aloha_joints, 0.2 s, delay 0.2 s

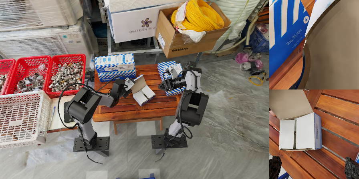R joints -20 94 68 -63 -41 -43, 311 -219 135, 24 62 -75, 47 -75 -46, 79. L joints -32 102 38 30 -5 22, 375 12 47, 73 -36 -58, -62 -71 -34, 0. Camera -166 -27 983, 48 -1 -88, -3 -100 -1
[-0.559, 1.788, 0.656, 0.524, -0.089, 0.384, 0.00, -0.343, 1.635, 1.186, -1.091, -0.724, -0.755, 0.84]

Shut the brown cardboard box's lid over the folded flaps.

[-0.735, 1.555, 0.666, 0.253, -0.264, 0.247, 0.00, -0.343, 1.635, 1.187, -1.091, -0.724, -0.755, 0.85]
